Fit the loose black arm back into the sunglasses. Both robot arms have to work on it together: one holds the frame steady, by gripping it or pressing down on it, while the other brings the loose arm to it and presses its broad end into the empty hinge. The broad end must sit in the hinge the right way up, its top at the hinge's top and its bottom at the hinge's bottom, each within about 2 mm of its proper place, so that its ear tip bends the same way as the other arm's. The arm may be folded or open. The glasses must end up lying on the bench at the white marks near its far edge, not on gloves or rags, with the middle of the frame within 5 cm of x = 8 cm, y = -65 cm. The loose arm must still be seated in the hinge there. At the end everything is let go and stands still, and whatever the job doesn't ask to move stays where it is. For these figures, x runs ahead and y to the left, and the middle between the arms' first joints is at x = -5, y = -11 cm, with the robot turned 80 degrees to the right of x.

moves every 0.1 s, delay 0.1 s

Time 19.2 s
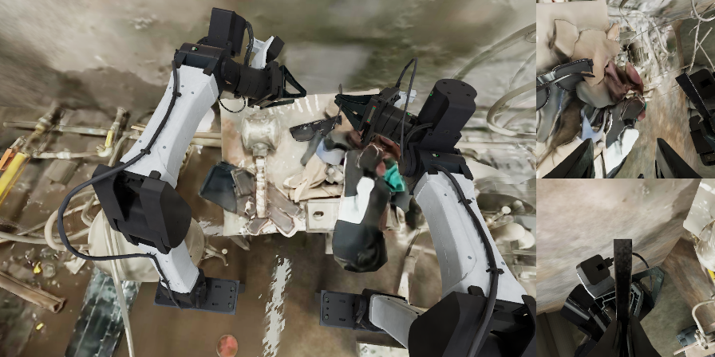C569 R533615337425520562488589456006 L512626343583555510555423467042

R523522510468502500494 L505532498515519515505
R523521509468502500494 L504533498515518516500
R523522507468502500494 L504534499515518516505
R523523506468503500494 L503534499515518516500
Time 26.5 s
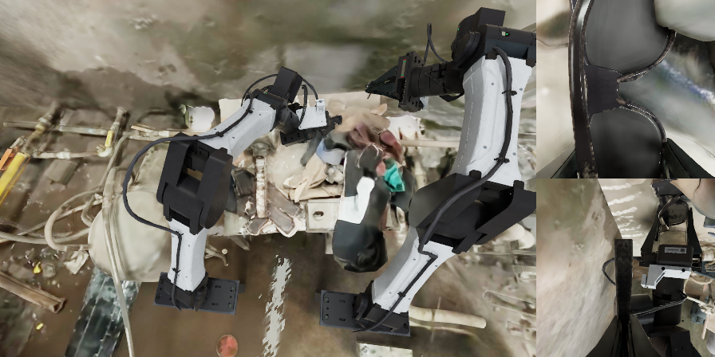C569 R551623349429560537485539409006 L519673352547586522513518402050

L499499500500499500460
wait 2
L498496505
L497492511
L495486518501501503490
L492481525502502505490
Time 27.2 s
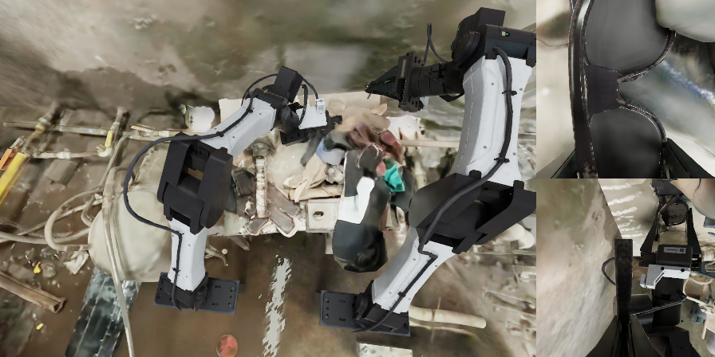C569 R551623349429560537485539409006 L519673353546586522512518402050

L486478528503504508490
L480479527503506512490
R490506506498501500494 L473486523502507516490
R480513513497500500494 L467493520501508518490
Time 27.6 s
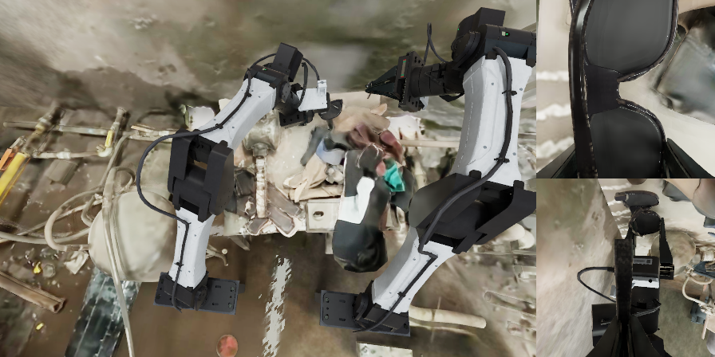C569 R550624350429560537485539409006 L517664365541588525506525403050

R473519518495501500494 L460501514500508520490
R467523521493501499494 L456505512500508520490
R468525523492502499494 L454506512500509520490
R472526524492503498494 L455505513501509520490
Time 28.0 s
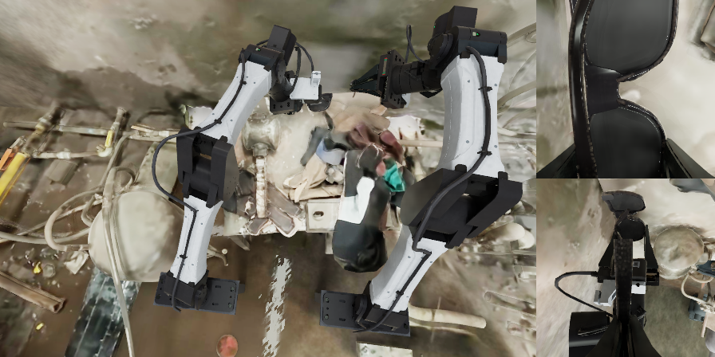C569 R540629354427560533487535407006 L508664371530592525496527404050

R474523524493504498494 L464506510501507516490
R474519525494504498494 L472508503499505513490
R483510518497504498494 L482507498498504509490
R485509516497503498494 L488505499499502505490
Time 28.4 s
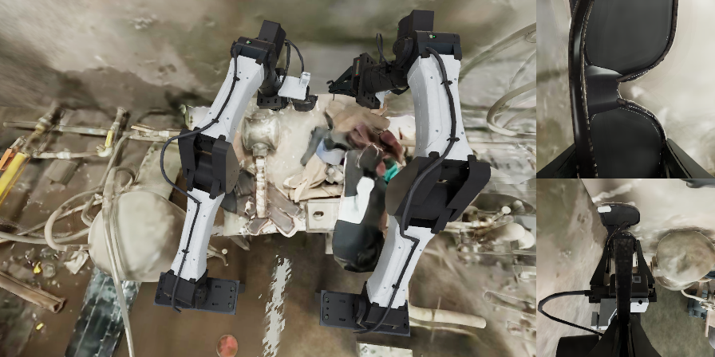C569 R531636361427562529487529405006 L500665374521595524487527405050

R487511514497504497494 L490505500500501504490
R488510513498503497494 L490505501
R488513511498503497494 L490502504
R488512510499502498494 L491499506
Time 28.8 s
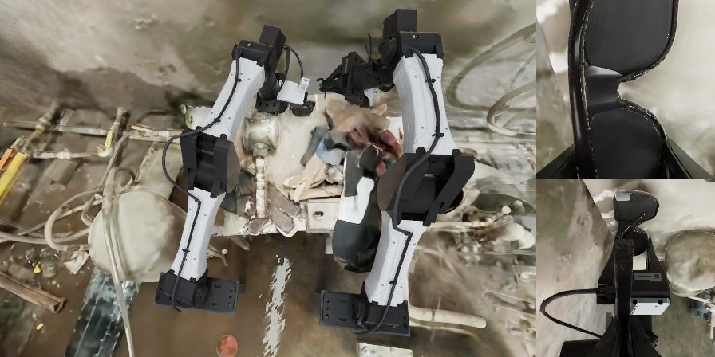C569 R527639364428563528486527405006 L499669373519596522485525404050

R490510509499502498494 L491500506
R494510507499502498494 L491500506
R495512506498503498494 L491500506
R495512506498502498494 L491500506
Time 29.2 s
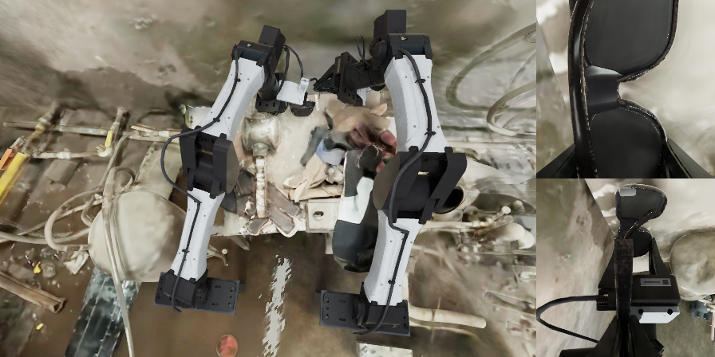C569 R525640365428563529486528405006 L499669373520596522484525404050

R494513505498502498494 L491500506
R493513505498502498494 L491500506
R493513505499502497494 L491500506
R495512504498502497494 L492500506
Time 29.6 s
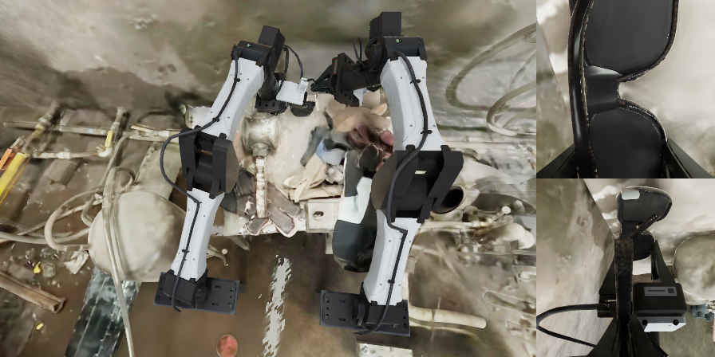C569 R523642366428563529486527405006 L499669373520595522484525405050

R497509503498502497494 L492500505
R499507502499502498494 L493500505
R500506502499502498494 L493500505
R499506502 L493500505
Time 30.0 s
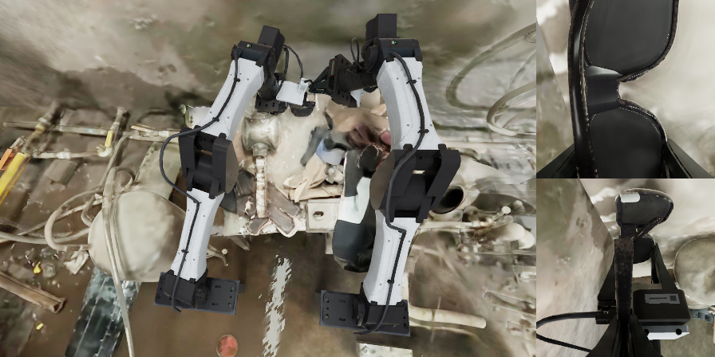C569 R522644367428563529486527405006 L499669373520595522484525405050

R499503501 L493500505
R499503501 L493500505
R499503500 L493500505
L494500504
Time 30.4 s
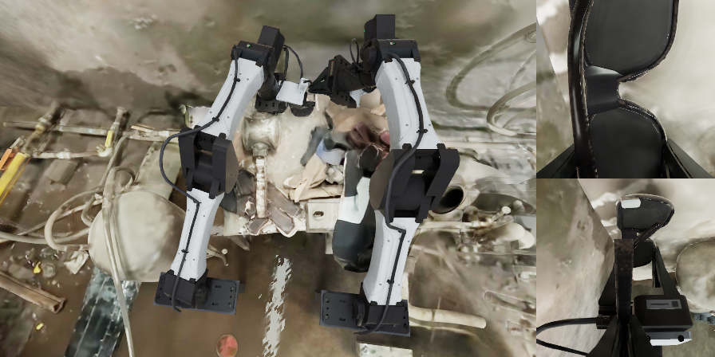C569 R522645367429565529485527405006 L499669373520595522484526405050

L493500504
L493500504
R500498500 L494500504
R500498500 L494500504
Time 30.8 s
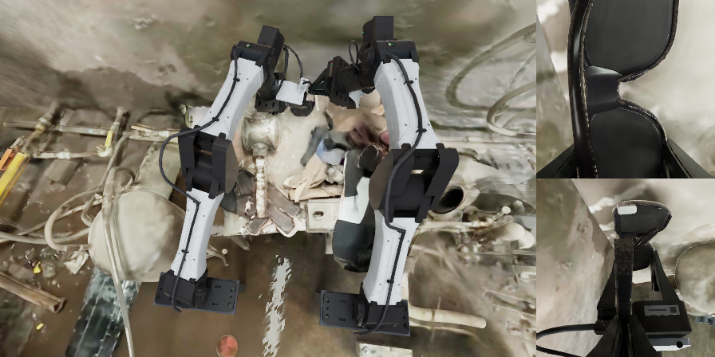C569 R522645367430565529485526405006 L499668374520595523484526405050

R500498500 L494500504
R500498500 L494500503
R500498500 L495500503
R500498500 L495500503
R500498500 L495500502
R500498500 L496500502
R500498500 L496500502
R500498500 L496500502
R500498500 L496500502
R500498500 L496500502
R500498500 L496500502
R500498500 L497500501
L498501500
hold
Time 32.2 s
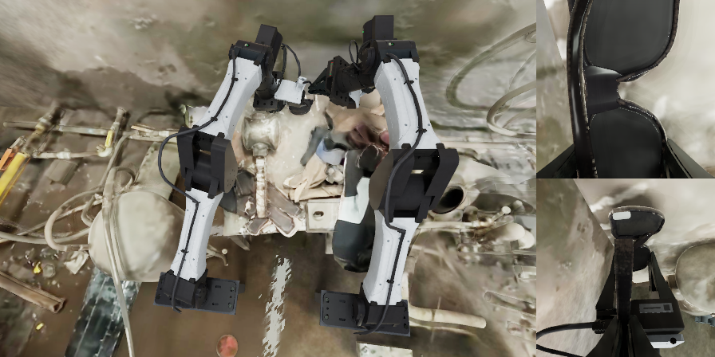C569 R522645367430565529485527405006 L498668375519595524485527405050

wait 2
R499501500501500499494
R497503500503501497494
R497505500504501496494
R496504500506501495494
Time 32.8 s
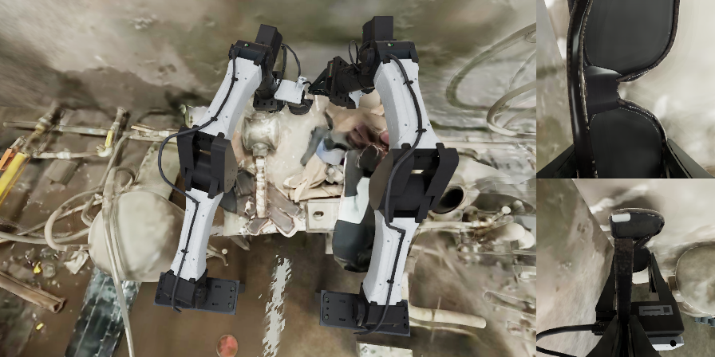C569 R521648367430565529485526405006 L498668375519595524485527405050

R498497502507502495494
R500498501505502496494
R500500502504502497494
R501502502503502497494
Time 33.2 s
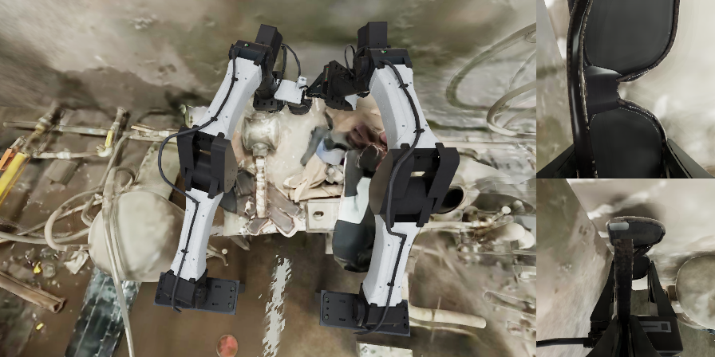C569 R521649368432566532486531406006 L498668375519595524485527405050

R501503501502502497494
R501503500501502497494
R501505501501501497494
R501507501
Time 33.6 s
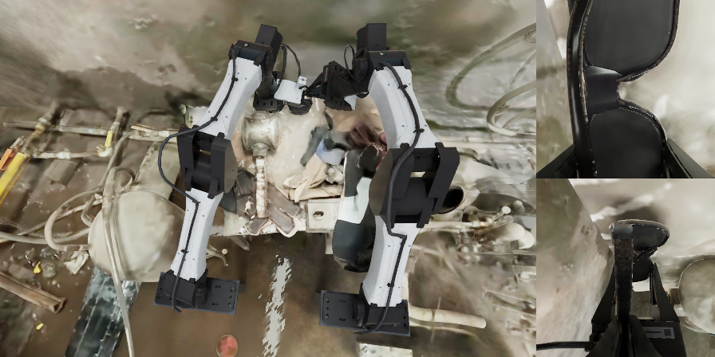C569 R521649368432566533485532406006 L498668375519595524485527405050

R501509502
R501511503501501498494
R502511503501501497494
R502511502501501497494
R501511502501501497494
R501511502
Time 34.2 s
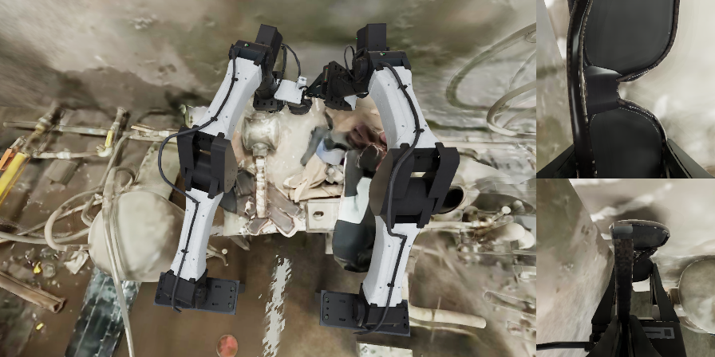C569 R521649368432565533485532406006 L498668375519595524485527405050

R501511503
R502511503
R501510502
R501509502
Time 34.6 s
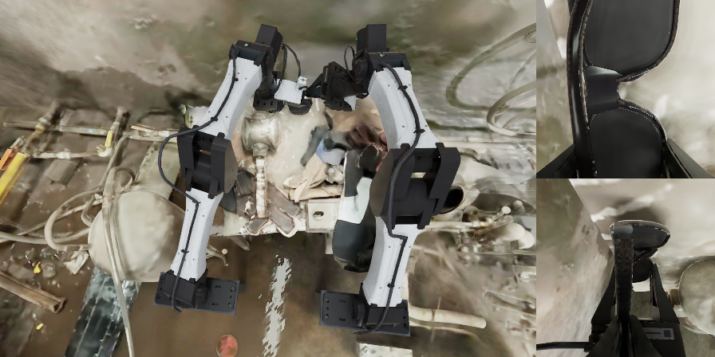C569 R521649368432565534485533407006 L498668375519595524485527405050

R501509502
R501509502
R501509502
R501509502
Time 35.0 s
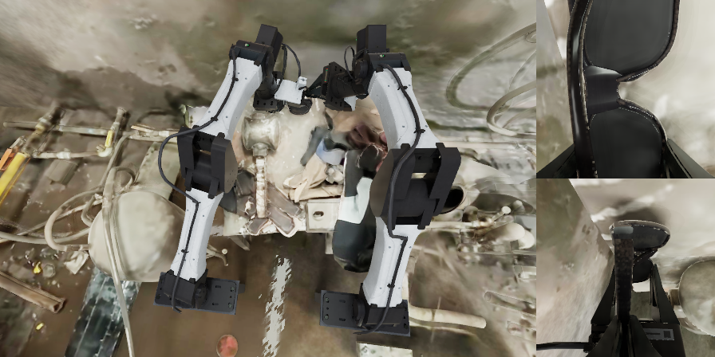C569 R521649368432565534485533407006 L498668375518595524485527405050

R501509502
R501509502
R501508502
R501509502
R501509502
R501510503
R501511503500501499494
R502512503
R502513503500501500494
R502512503
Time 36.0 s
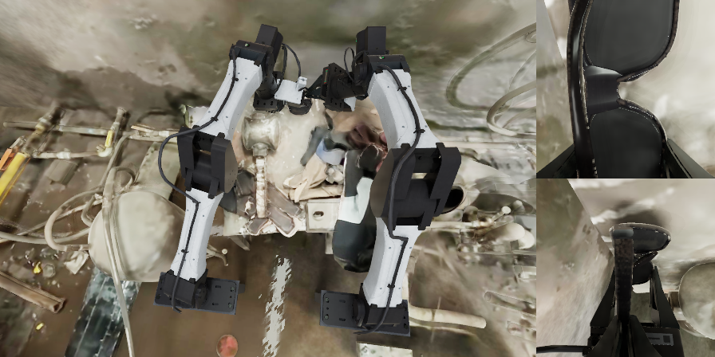C569 R521651368432565534485534407006 L498668375518595524484527405050

R502509502
R502509502
R502509502
R502509502
R502509502
R502508502
R502508502
R502508502
R502508502
R502509502
R502508502
R502508502
R502508502498500500529
R502508502498500500529
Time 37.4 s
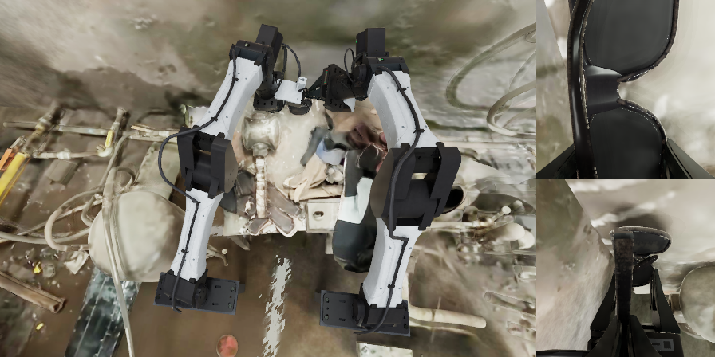C569 R521652369433565535485534407023 L498668375518595525485527405050

R501508501498500500522
hold
R499491499
R499489499
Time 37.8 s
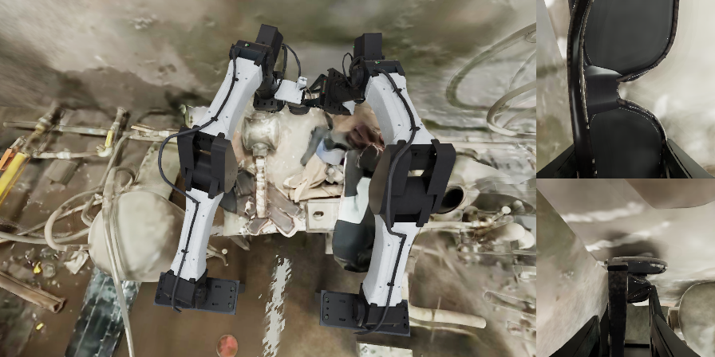C569 R522656369434567534485532407034 L498668375518595525485527405050

R499490499
R499490499
R504485494
R510481490
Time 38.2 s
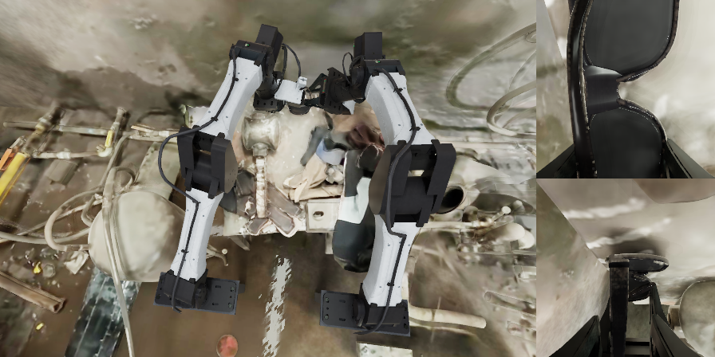C569 R521655369433566533485532406034 L498668375518595525485527405050

R514476484 L500501499499500499514
R520469480 L500501499499500499510
R523463472503500500500 L500501499499500499509
R522464464 L505502495497502498500
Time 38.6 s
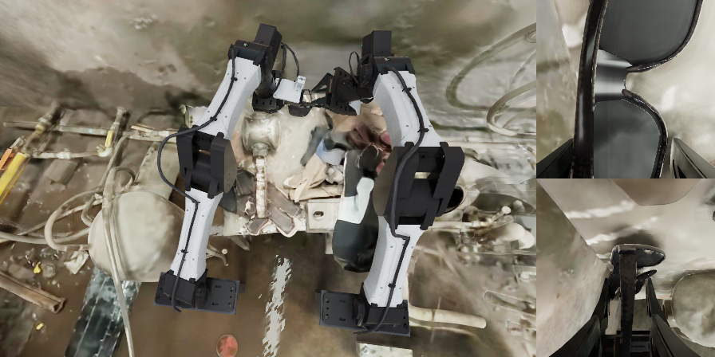C569 R528648364433566534484532407034 L496668376516595526486529405060

R515474468 L508502494497503497500
R514478468 L502496494497503497500
R515481466 L498490494497503497500
R513486470 L498489494497503497500
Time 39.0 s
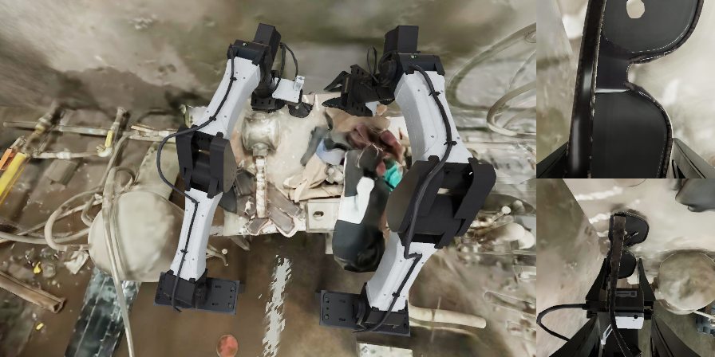C569 R532642357433566534484533407034 L493668376514595527487529405060

R509488479 L498481493497503495500
R502492487 L504475489497505493500
R498497490 L506468484498507492500
R498498492 L506466481498507492500
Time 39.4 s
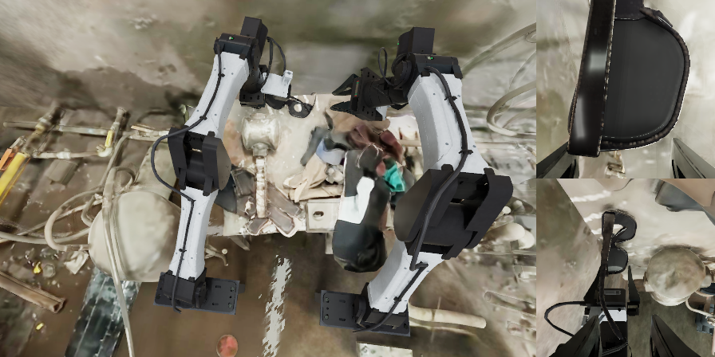C569 R535640354433566535484532407034 L484664378510596527489528405060

R498496493 L507463479498507492500
R499496493 L514460482500507491500
R499496494 L517456482502507490500
R499496496 L518454484503507489500
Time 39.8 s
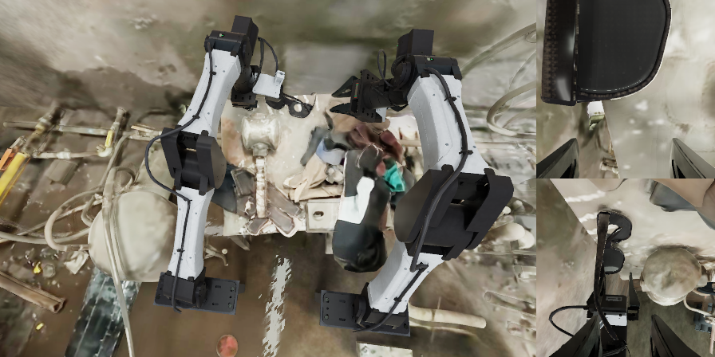C569 R535640352433566534484532407035 L480663376508597524489525404060

R499497498 L518454484503507489500
L517457486503507489500
L519463485502507490500
L520464485502507489500
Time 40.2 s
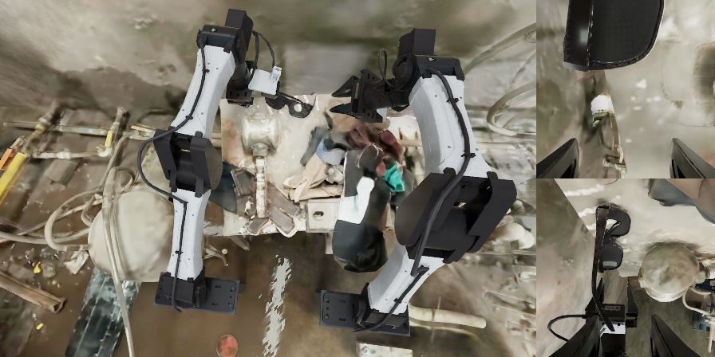C569 R535639352432565534485533407035 L478658375508596526488527404060

L521463485502507489500
L521462484502507489500
L521465485501507489500
L523467486501507489500
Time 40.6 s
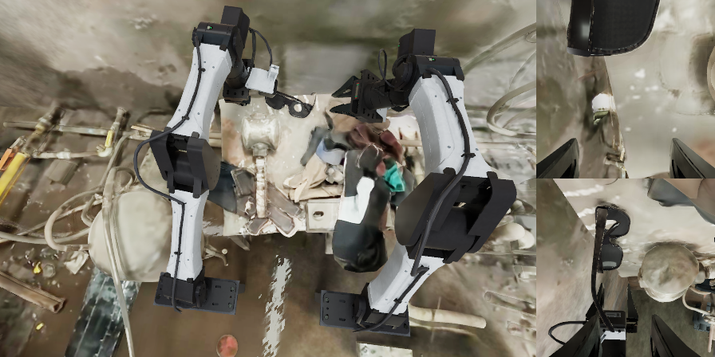C569 R535639352432565534485533407035 L476655374508596526488527404060

L525468487502507489500
L526472488501507489500
L526475487501507489500
L526474488501507489500
